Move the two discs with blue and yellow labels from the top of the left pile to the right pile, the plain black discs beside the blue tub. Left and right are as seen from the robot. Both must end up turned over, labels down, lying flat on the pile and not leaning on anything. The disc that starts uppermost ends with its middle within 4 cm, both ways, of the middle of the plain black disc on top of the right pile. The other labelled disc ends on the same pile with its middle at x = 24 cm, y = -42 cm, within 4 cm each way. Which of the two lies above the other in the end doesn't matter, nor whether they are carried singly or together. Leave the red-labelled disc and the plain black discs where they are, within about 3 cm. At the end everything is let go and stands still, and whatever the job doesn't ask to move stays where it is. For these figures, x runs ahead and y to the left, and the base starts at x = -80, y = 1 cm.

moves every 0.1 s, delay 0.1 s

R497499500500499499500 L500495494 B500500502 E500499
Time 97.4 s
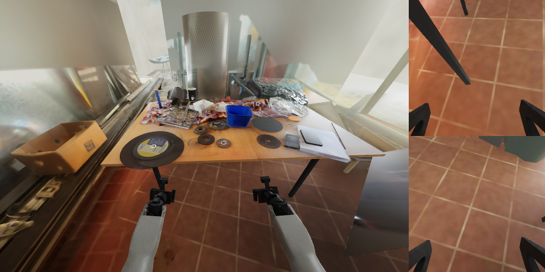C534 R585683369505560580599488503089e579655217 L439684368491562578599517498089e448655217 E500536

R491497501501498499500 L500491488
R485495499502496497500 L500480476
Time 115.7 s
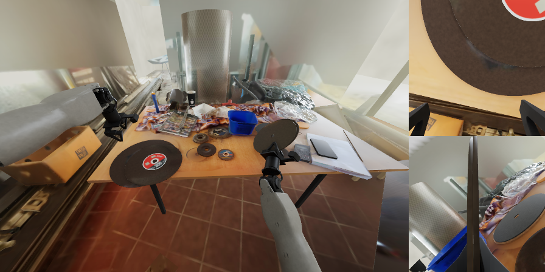C536 R590602378543474586568573488007e566653229 L394595389498599517516517403090e371551275 E500536

R554479506503504516495
R553480507502504516495e508493527
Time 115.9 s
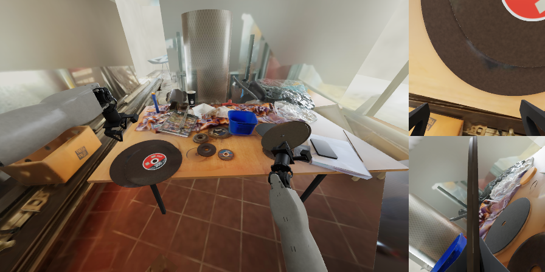C536 R602602379550481585556581485007e566652233 L394595389498599517516517403090e371551275 E500536

R554481509501504516495e510492530
R551482516501502516495
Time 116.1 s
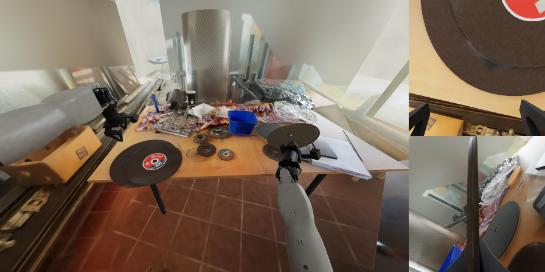C536 R613602381554491584544588482007e566651237 L394595389498599517516517403090e371551275 E500536

R546482521501502516495
R532484532500499516495
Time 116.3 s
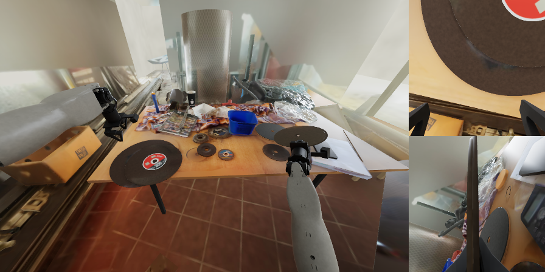C536 R628604384557503582528593477007e568649246 L394595389498599517516517403090e371551275 E500536

R521485540500497516495
R507486551499494515495
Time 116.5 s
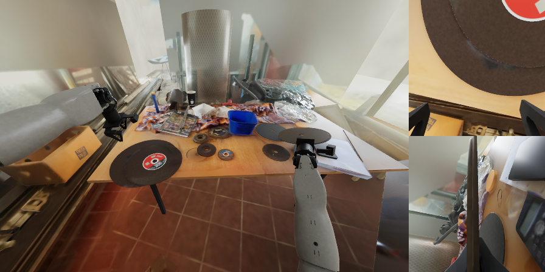C536 R632605389556511582518595475007e569646252 L394595389498599517516517403090e371551275 E500536

R501487556499494514495e505470554
R494487557500493513495
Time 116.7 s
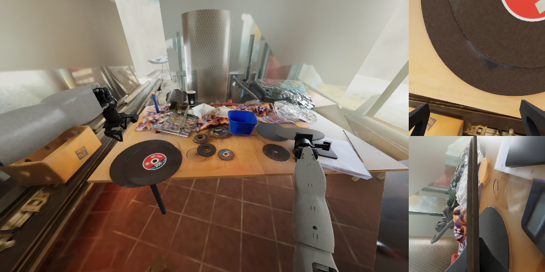C536 R633608399551521584507595471007e569642262 L394595389498599517516517403090e371551275 E500536

R492486555500493511495
R493485547500494509495
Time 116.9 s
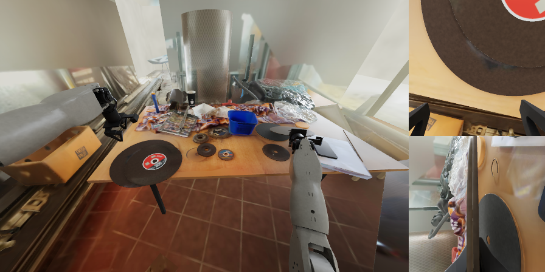C536 R630610410543529585499595468007e570636271 L394595389498599517516517403090e371551275 E500536

R493484541501494508495
R496482532502496506495
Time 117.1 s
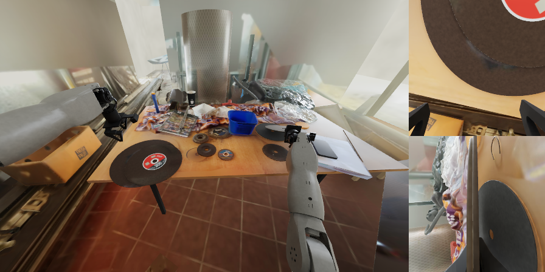C536 R628611419537535586494594465007e570631278 L394595389498599517516517403090e371551275 E500536

R498483527502497504495
R499482519503498502495
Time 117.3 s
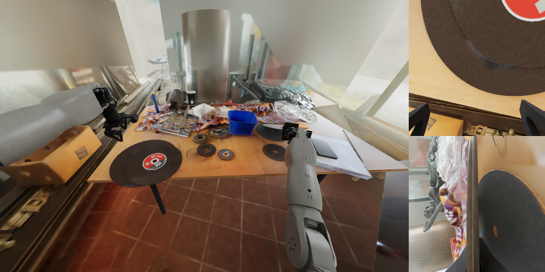C536 R627612425533538587490593463007e570627282 L394595389498599517516517403090e371551275 E500536

R501481513504499501495
R502482507504500500495
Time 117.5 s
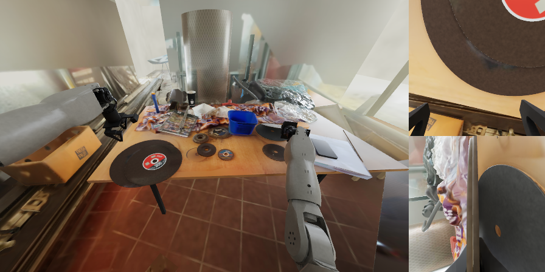C536 R627612427531539587488592463007e570625285 L394595389498599517516517403090e371551275 E500536

R502482504504500499495
R503481503504500499495
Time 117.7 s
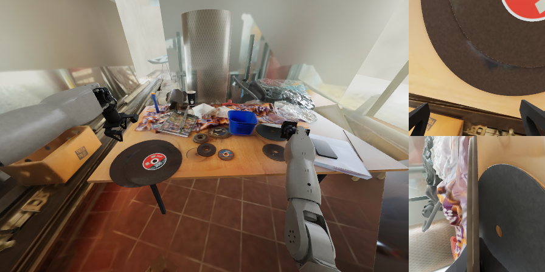C536 R627612428530539587488592463007e571624285 L394595389498599517516517403090e371551275 E500536

R503481503504500499495
R503481503504501499495
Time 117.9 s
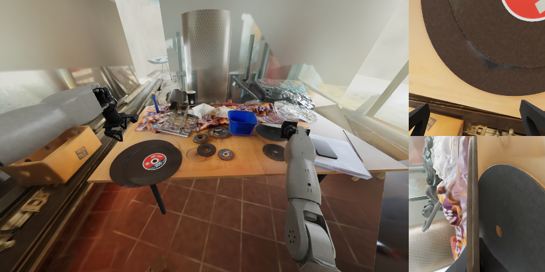C536 R627612428530539587488592463007e571624285 L394595389498599517516517403090e371551275 E500536

R503481503504501499495
R502484503504500499495
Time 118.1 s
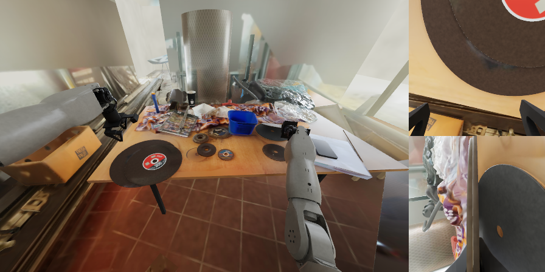C536 R627611428530539587488592463007e571624285 L394595389498599517516517403090e371551275 E500536

R501489501
R501494500
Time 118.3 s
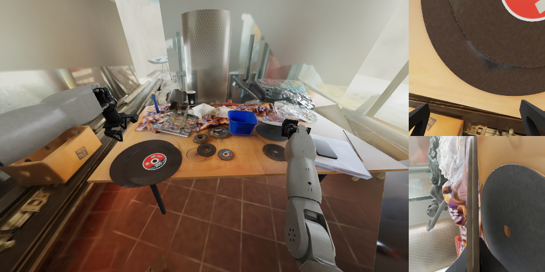C536 R627609429531537588488593465007e571624286 L394595389498599517516517403090e371551275 E500536

hold
hold
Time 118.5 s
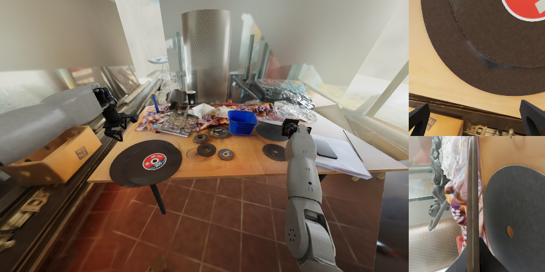C536 R628608429531536588488593466007e571624286 L394595389498599517516517403090e371551275 E500536

hold
R499501501
R498503502
R495507504
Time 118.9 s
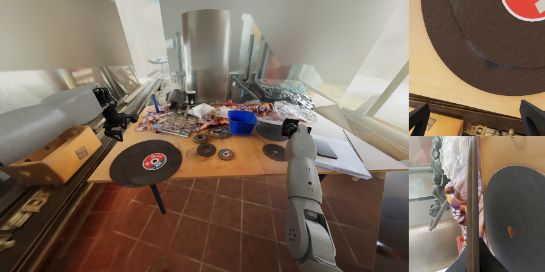C536 R628608429531535588489594466007e571624286 L394595389498599517516517403090e371551275 E500536

R492511505
R490514507
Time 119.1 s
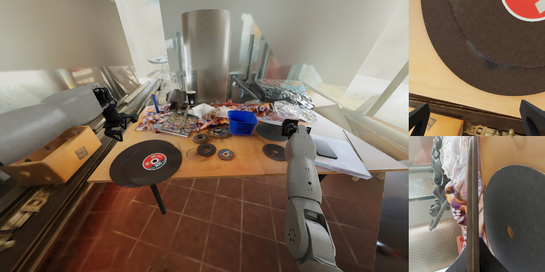C536 R627609429531535588489594466007e571624286 L394595389498599517516517403090e371551275 E500536

R489514507
R490513506498500500514
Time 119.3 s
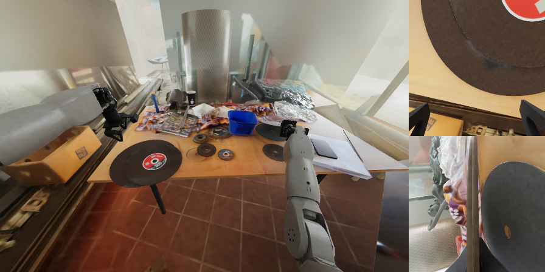C536 R626611431531535588489594467007e570624286 L394595389498599517516517403090e371551275 E500536

R492511505
R495508503497500501517e504499501
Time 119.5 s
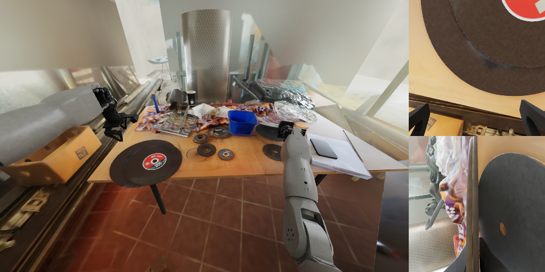C536 R624613432531535588489594467013e569623286 L394595389498599517516517403090e371551275 E500536

R497512500494500502507e506499500
R500516497493500502520
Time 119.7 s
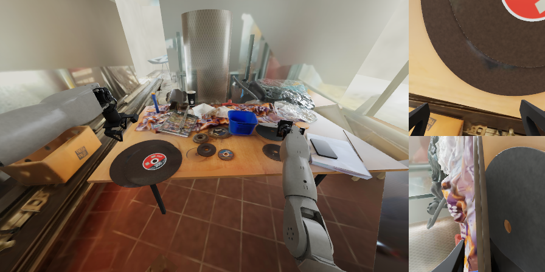C536 R623612433530536588489593466023e570623287 L394595389498599517516517403090e371551275 E500536

R501516497493501502517
R499517497493501502526
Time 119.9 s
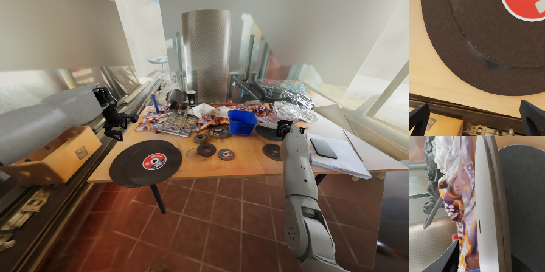C536 R623613433530538587488592464037e571622287 L394595389498599517516517403090e371551275 E500536

R499517497493500502518
R499518497492500503526
